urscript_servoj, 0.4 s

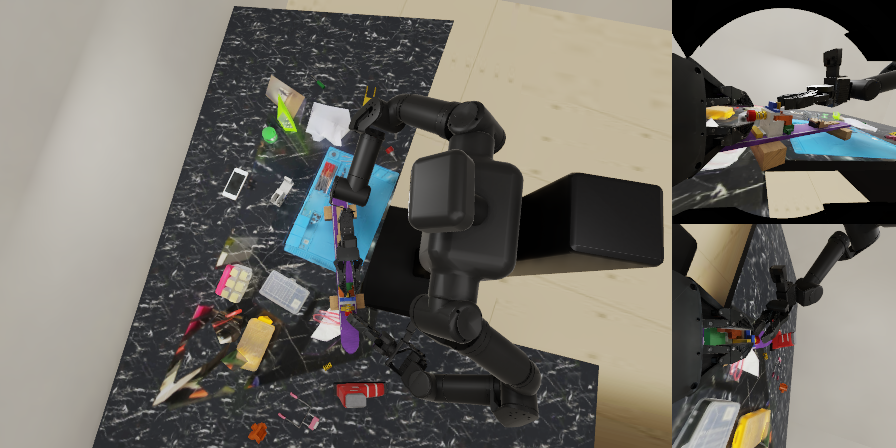R joints 131 -153 -80 -97 -38 -8 22, 201 214 128, -27 93 -26, 96 28 0, 26. L joints 62 22 25 -104 -73 -40 37, 172 297 97, 89 -42 -17, -23 -9 -97, 31. Camera 245 211 1259, 4 -19 -98, -98 -21 0
servoj([2.2806, -2.6645, -1.4046, -1.6891, -0.6545, -0.1441, 0.3864]) # right
rq_move(195) # right
servoj([1.0852, 0.3796, 0.4330, -1.8233, -1.2760, -0.6979, 0.6476]) # left
rq_move(181) # left

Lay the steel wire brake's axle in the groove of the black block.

servoj([2.2076, -2.4894, -1.4043, -1.8336, -0.6793, -0.1121, 0.4246]) # right
rq_move(127) # right
servoj([1.1574, 0.4443, 0.5517, -1.8837, -1.2419, -0.7186, 0.6101]) # left
